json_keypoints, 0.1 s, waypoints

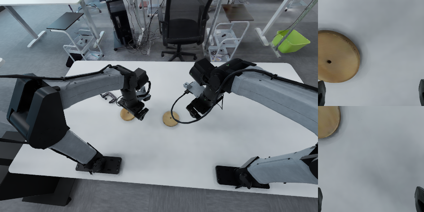R 250 -134 140, 13 2 -99, 69 -72 8, 98. L 242 178 74, -8 5 -100, -56 -83 0, 97. Camera -27 9 620, 50 8 -86, 8 -100 -4
{"right": {"points": [234.2, -136.9, 259.1, 209.5, -91.5, 135.7, 290.7, -176.9, 144.7]}, "left": {"points": [251.3, 171.5, 193.9, 209.2, 129.3, 74.4, 275.0, 226.1, 74.5]}}

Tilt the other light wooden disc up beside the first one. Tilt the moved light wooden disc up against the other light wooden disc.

{"right": {"points": [233.8, -113.0, 241.3, 201.8, -74.3, 117.4, 290.1, -152.3, 126.6]}, "left": {"points": [251.8, 189.6, 203.3, 215.2, 146.3, 82.2, 281.1, 244.4, 84.9]}}
